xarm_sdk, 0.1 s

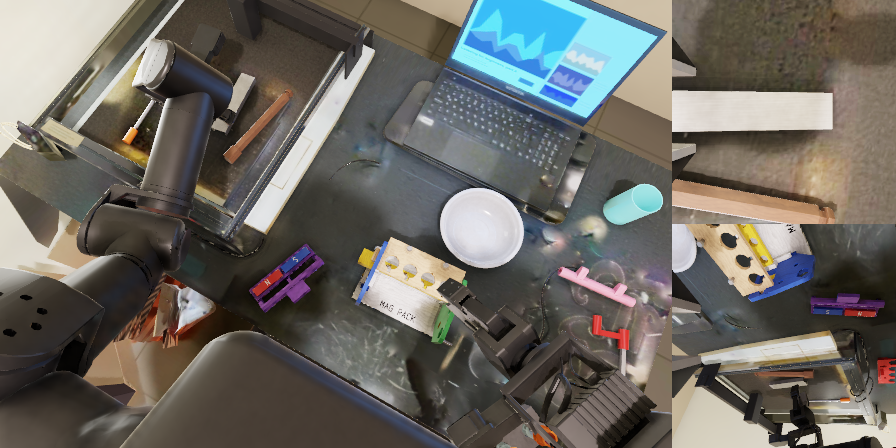R 299 -99 314, 34 69 -64, 15 63 76, 33. L 465 485 77, 26 3 -96, 11 -99 0, 51. Camera 166 16 899, 24 13 -96, 49 -87 0
right.set_servo_cartesian([299.3, -98.8, 314.3, 129.9, 6.4, 159.4])
right.set_gripper_position(267)
left.set_servo_cartesian([464.6, 484.9, 76.9, -179.9, -15.3, 6.5])
left.set_gripper_position(408)

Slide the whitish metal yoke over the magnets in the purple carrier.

right.set_servo_cartesian([299.6, -98.8, 314.3, 129.8, 6.4, 159.3])
right.set_gripper_position(271)
left.set_servo_cartesian([466.2, 484.0, 75.5, -179.8, -15.3, 6.4])
left.set_gripper_position(413)
